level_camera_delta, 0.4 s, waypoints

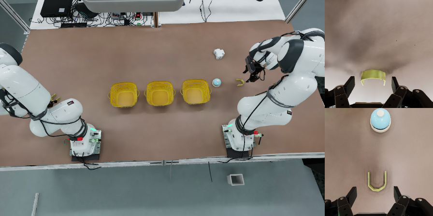R 612 1116 693, -22 97 -3, -10 1 100, 74. L -830 1179 553, 45 71 54, -77 0 64, 75. Camera 1197, -1 93 37, 100 1 0

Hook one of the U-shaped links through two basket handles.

R500500499500500500501 L500500499500499499460
